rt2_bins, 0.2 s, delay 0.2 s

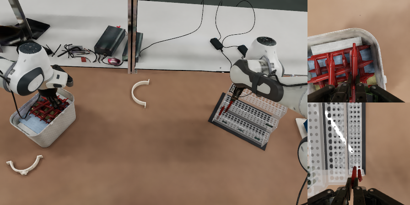R 637 -492 214, -3 -3 -100, -85 52 1, 9. L 606 345 162, -1 1 -100, -70 -72 0, 9. Camera -10 -6 1097, 57 -9 -82, -3 -100 9

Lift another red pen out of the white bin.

0 131 133 124 129 128 128 254 128 128 128 128 128 128 255
